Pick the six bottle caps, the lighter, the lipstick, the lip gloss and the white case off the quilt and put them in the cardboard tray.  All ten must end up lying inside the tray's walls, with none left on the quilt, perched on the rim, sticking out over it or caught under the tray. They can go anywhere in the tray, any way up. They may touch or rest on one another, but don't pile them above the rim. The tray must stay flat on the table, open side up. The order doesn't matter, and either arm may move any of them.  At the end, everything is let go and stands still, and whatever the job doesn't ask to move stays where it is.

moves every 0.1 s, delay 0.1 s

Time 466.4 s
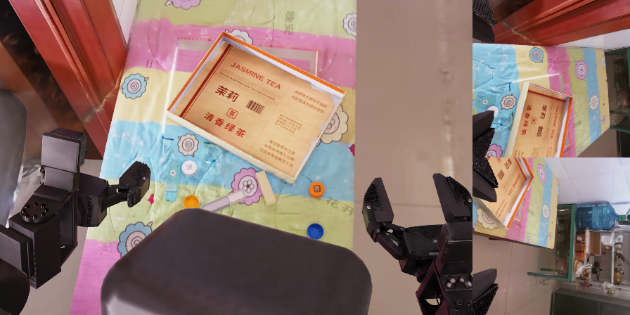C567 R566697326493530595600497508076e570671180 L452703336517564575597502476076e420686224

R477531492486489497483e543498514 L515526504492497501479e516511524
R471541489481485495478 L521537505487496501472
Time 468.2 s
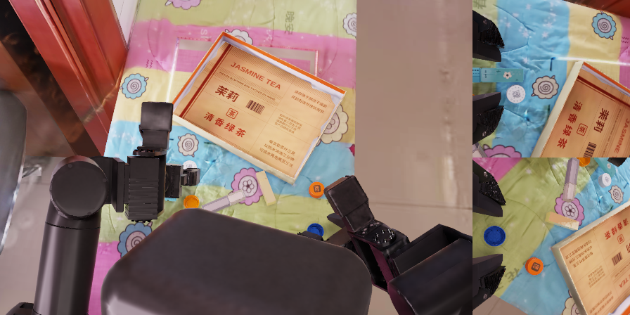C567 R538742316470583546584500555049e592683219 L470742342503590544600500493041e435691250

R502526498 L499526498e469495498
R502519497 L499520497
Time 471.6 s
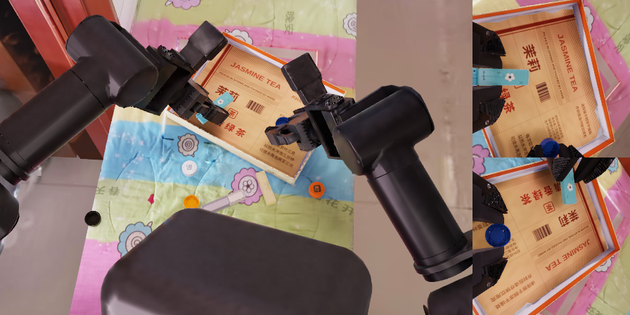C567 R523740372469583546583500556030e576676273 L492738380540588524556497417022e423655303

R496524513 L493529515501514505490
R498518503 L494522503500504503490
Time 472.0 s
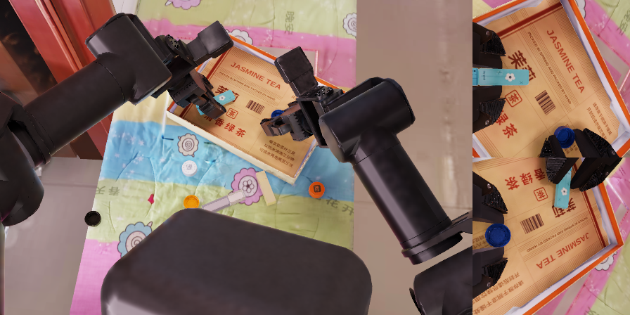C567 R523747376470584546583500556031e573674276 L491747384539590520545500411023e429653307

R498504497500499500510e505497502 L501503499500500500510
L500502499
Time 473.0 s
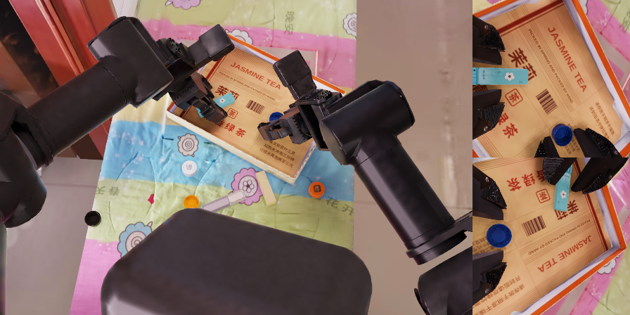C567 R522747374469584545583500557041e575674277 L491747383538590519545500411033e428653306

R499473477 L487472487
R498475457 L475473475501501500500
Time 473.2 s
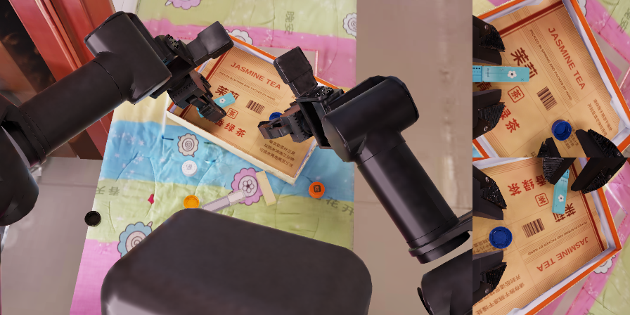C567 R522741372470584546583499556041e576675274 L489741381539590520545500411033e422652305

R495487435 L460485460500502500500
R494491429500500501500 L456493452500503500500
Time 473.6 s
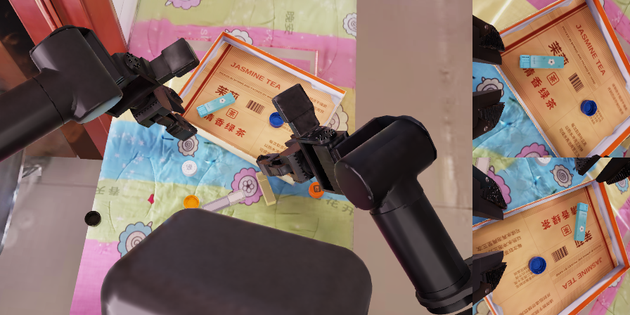C567 R520737345470584546583499556041e580684255 L472737364539590519542500409033e400649294

R497500425499501501500e512511441 L453501447500503500509
R499500426 L453500447500503500509
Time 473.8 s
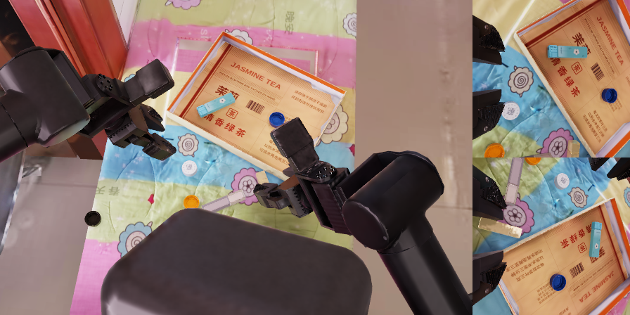C567 R519737330470584546583500556041e582686244 L462737354540590518541501409034e390645285

R497500425500501501506 L453501446499503500512e461478451
R496501423500500501506 L453503445499503500508e467474451
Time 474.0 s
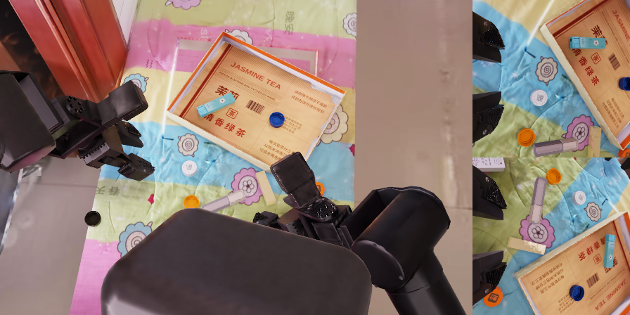C567 R519737316470584546584499555042e583687231 L453737344541590517539500408041e381641276

R496502424499500500505 L454504447499502500507
R495503425 L454504448499502501500
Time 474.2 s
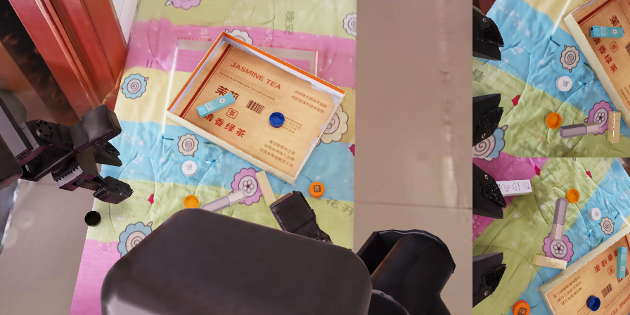C567 R518737302471584547584499554046e586685218 L443737334541590517537500407045e375634267

R495505439e528475459 L464507458
R495508452e528476474 L472510467
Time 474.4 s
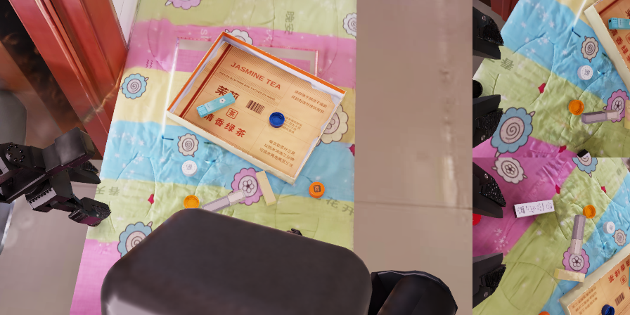C567 R517738289471584546584500554046e590681210 L435738326541590516536501407047e372629261

R499506476 L487507482
R497503488 L495504492
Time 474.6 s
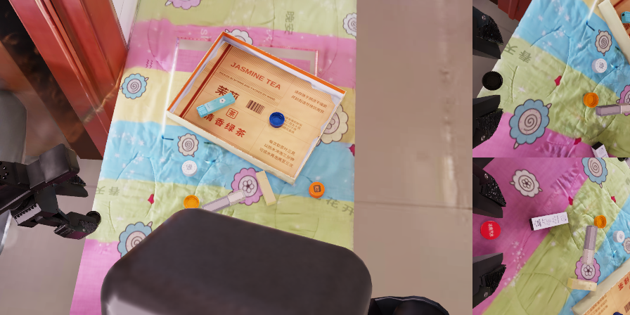C567 R517740283470584545584500555046e594678207 L432740322540590516536500407047e371626259

hold
hold
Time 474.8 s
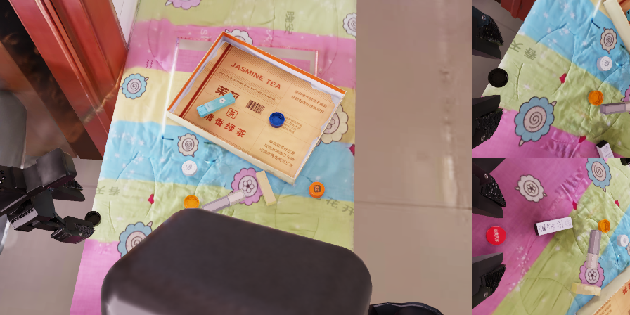C567 R516739283470584546584500555046e594677206 L432740322540590516536500407047e371626258

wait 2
R501508499 L501509499
R501517500 L501518499
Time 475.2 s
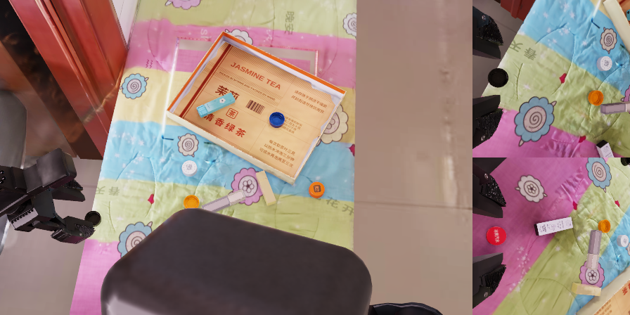C567 R516740284470583546584500555046e595677206 L432741322541590516536501407047e371627259

R502525498 L500523498
R501525499 L499523498
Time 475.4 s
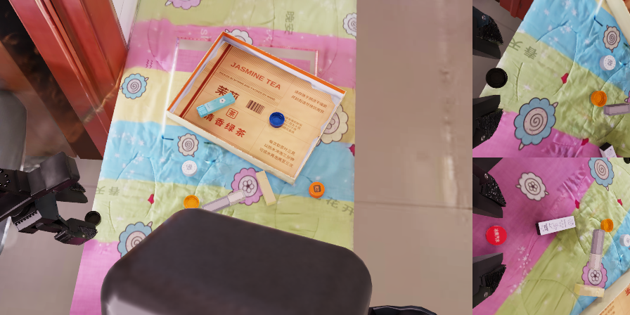C567 R516745283470584546584500555046e596676206 L432745322541590516536500407047e372629260

R501518499 L499517499
R501511499 L499511498
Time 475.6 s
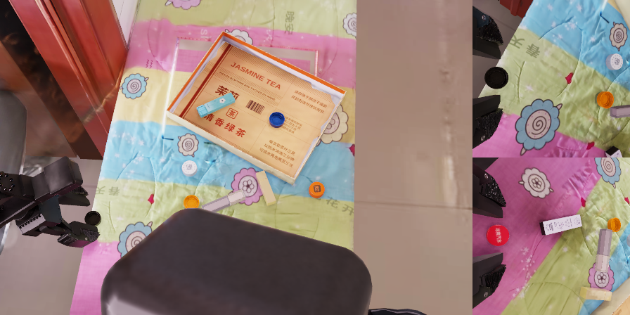C567 R517749283470584546584500555046e596676207 L432749322541590516536500407047e372631260

R500505500500500500469 L500504500500500500469
R501503501500500500469 L500502499500500500469
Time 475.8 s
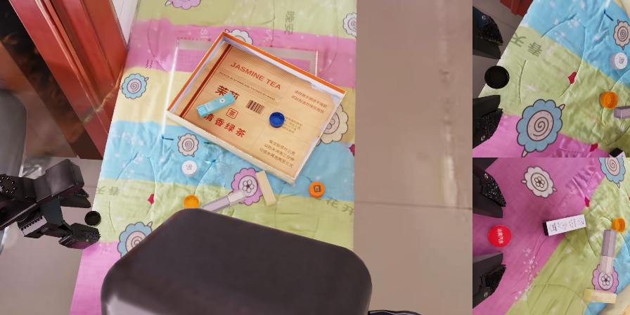C567 R517750283470584546584500555041e597676207 L432750322541590516536500407042e373632261

R501493501500500500475 L500492500500500500475
R501484500500500500487 L499484500500500500488
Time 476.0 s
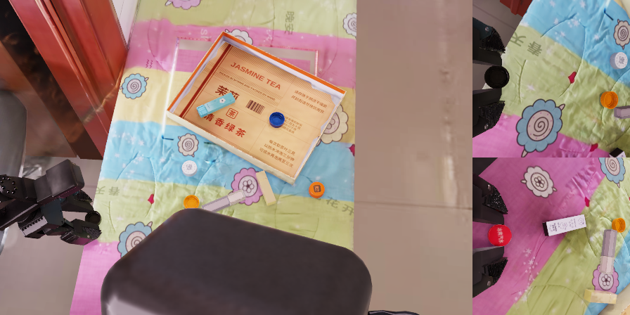C567 R517749283470584545584500555029e597676207 L432749321541590516536500407029e372631260

R500473501501500500487 L499473501500500500488
R499468501500500500487 L500467502500500500488
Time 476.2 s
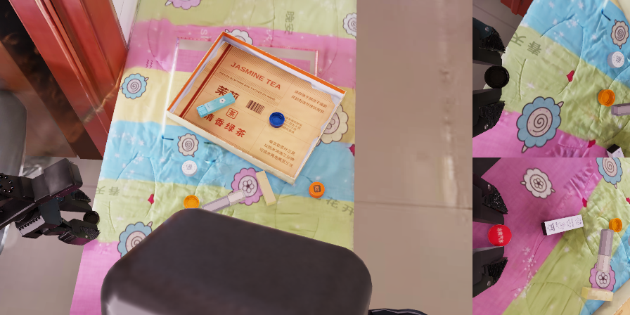C567 R517744283470584545584500555029e596676206 L432745321540590515536500407029e372628259

R499478502 L501477503
R500491504 L500491503
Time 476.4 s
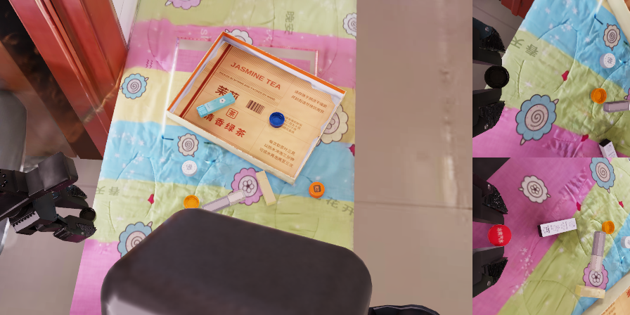C567 R516739283470584546584500555029e595677206 L432739322541590516536500407029e371626258

hold
hold
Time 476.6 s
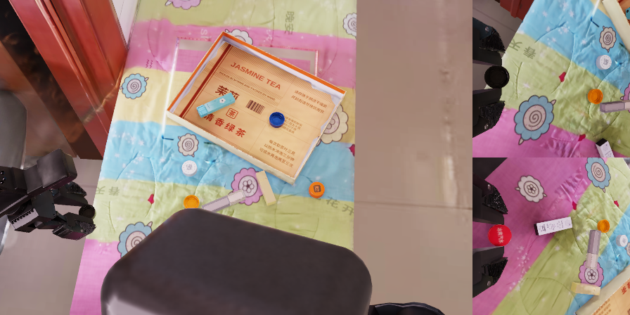C567 R517739283470584546584500555029e594677206 L432739322541590516536500407029e371626258

hold
R502497510 L507493505
R505494520500499500490 L514487509
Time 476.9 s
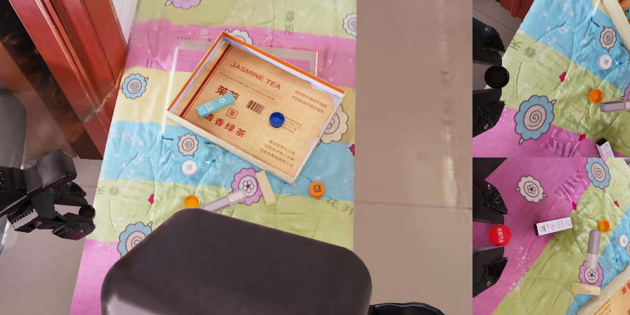C567 R516739283470584544583501555029e594678207 L432739322540590515536500407029e371626259

R510493544501498500490 L536485522501499499490
R514495560501497500490 L549488531
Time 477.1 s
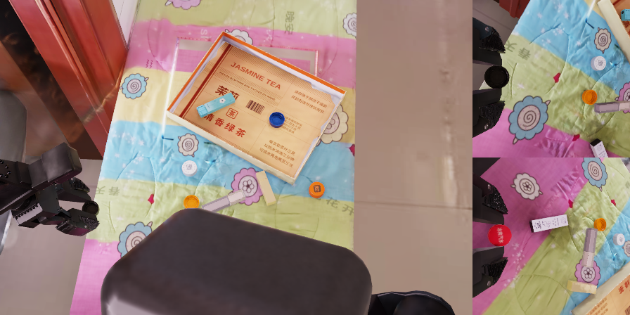C567 R517738289468584543582502557029e593680212 L437737325539591515538499407029e372629262

R518496573502496499490e510504565 L562490538501499499490
R518497574502494499490e517494571 L562493540
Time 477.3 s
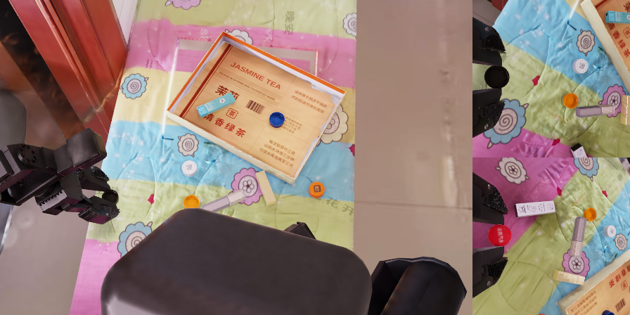C567 R520737302466584542580503560029e594681224 L449735331539591516538499408029e376636269

R520499577502494498490 L564495540501499499490
R518499574502493499490 L562496540501498499490
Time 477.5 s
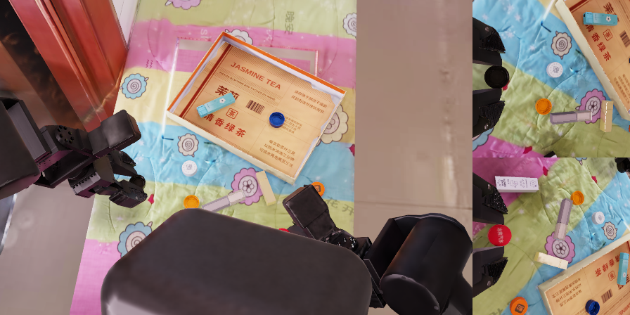C567 R524737317464584541577502564029e598679237 L461735339539591516539499408029e384644278

R518499573501493499490 L562497539501497499490e549536540
R520500572501493498490 L562497539501497499490e554532538
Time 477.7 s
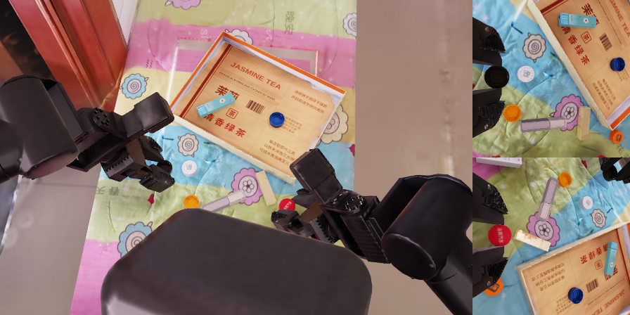C567 R527736331462583539573502568029e600675249 L474735346539591517541500409029e393651286

R518500573501493498490 L562499539
R519502572501493498490 L561500539501498500490
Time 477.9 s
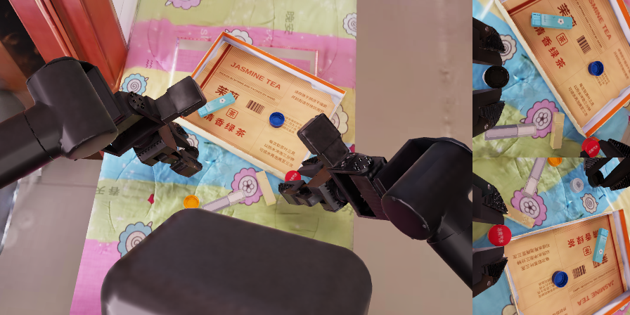C567 R530736345460583538569501572029e601670260 L486735353539590518542500409029e405656293

R518506571500494499490 L560506537501498500490
R517510569500495499490 L559513535500498500490
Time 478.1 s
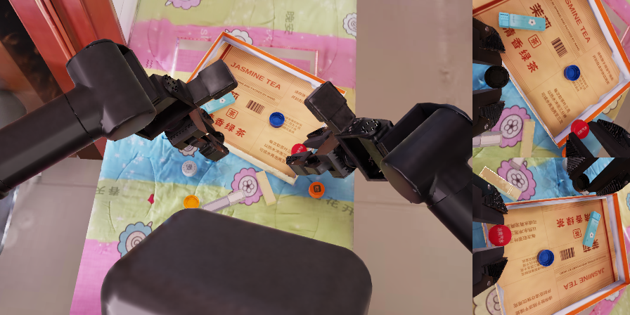C567 R533737359458583536565501576029e599665269 L499736361539590519544500410029e417658299

R516519554500497499490 L543523526
R514525540500498499490 L529529517
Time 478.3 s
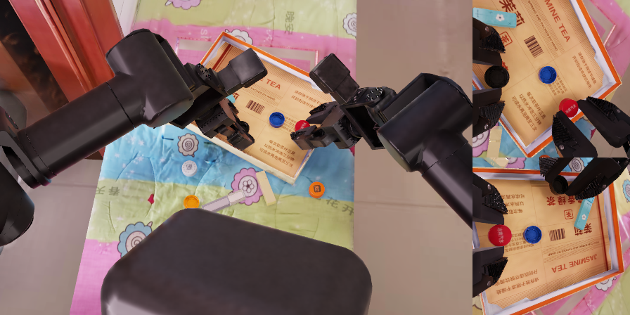C567 R536740371457583535563500578029e595662277 L509739367540590520545500410029e428659303

R509525519 L511528507
R506519507 L503520502
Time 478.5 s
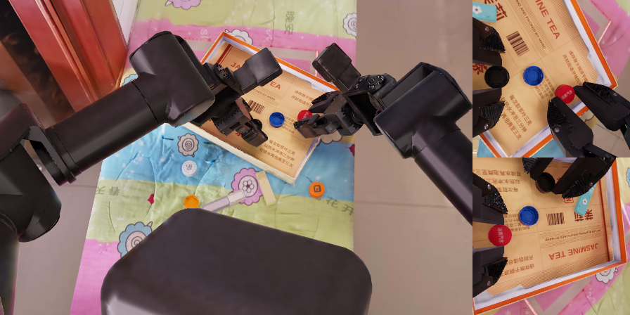C567 R537745375457583534562500578029e591662280 L512745368539590520545500411029e434660303

R502511501500500499514 L500511500500500500514
R500507499500500499512 L500507499500500500513
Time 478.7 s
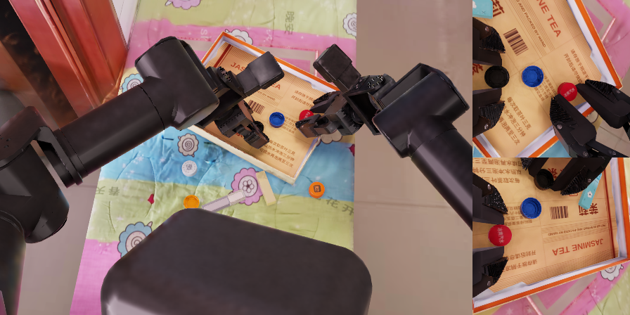C567 R538747376457584534563500578030e590662281 L512748369539590520545500411030e435660303

R500503500500500500510 L501503499500500500510
R501502500 L500502499500500500505
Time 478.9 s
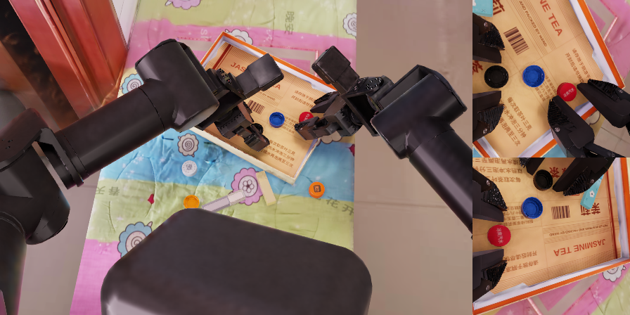C567 R538748376457584534563500578039e590662281 L512748369539590520545500411039e435660303

hold
hold
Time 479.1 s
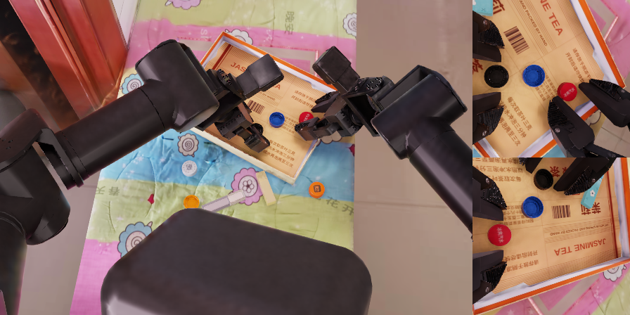C567 R538748376457584534563500578039e590663281 L512748368539590520545500411041e435661303

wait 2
R500490499 L499489500
R500480499 L499478499
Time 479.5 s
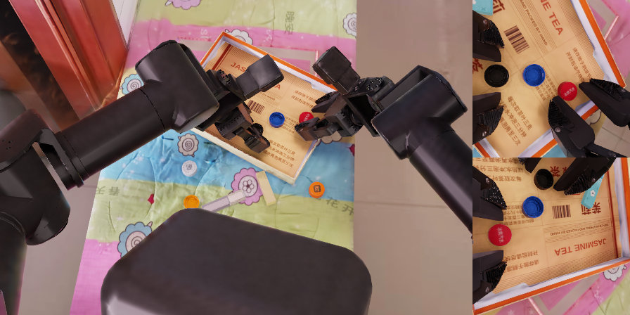C567 R538748375457584534563501578039e591662280 L512748368539590519545500411041e434660303

R502471488500504500500 L495469487501500498500
R504468477501507500500 L490468474502501497500
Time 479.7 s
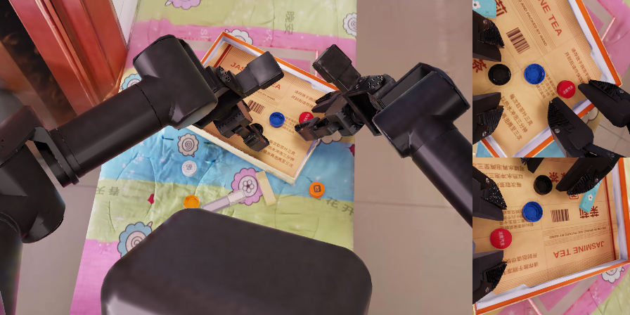C567 R538742373458584535565500576039e594662278 L511741366540589520545500411041e430660302

R503480454501511500500 L480482453502502496500
R503491439501515500500 L477493441502502494500
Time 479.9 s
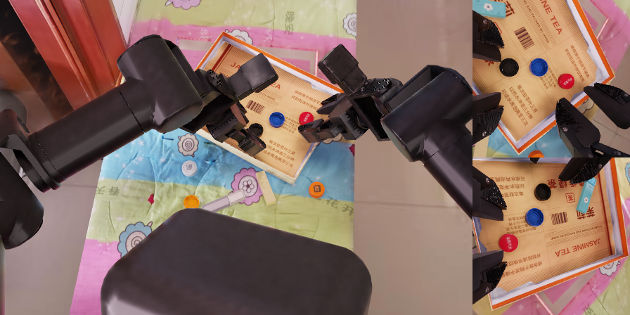C567 R540737366462584539571499570039e598664271 L508736359543588522544501410041e421662298

R503499432499514501508 L473503433501502494495
R505500436500513501508 L474504434502502494495
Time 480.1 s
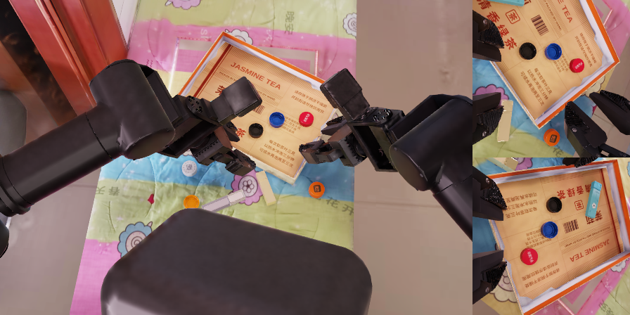C567 R540738352466584542578500563041e601669260 L502736346546586522542501409040e409664289

R506503451501509501506 L480507447501502496500
R503507462500505501500 L485510460
